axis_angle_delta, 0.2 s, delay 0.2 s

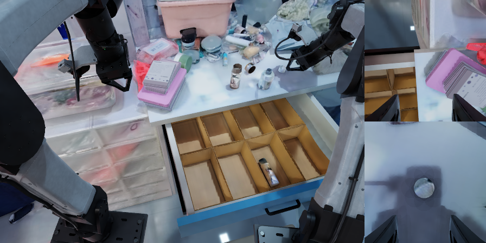R 548 -294 53, 37 32 -87, 65 -76 0, 47. L 303 204 191, 14 -1 -99, 94 32 13, 48. Camera -89 2 567, 59 9 -80, 10 -99 -5

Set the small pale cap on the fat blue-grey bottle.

right position: 1.6 1.4 -2.1; rotation: 0.34 -0.88 0.34 1.3; gripper: 4.6
left position: -0.1 0.1 0.3; rotation: 0.18 -0.98 0.04 0.8; gripper: 4.8
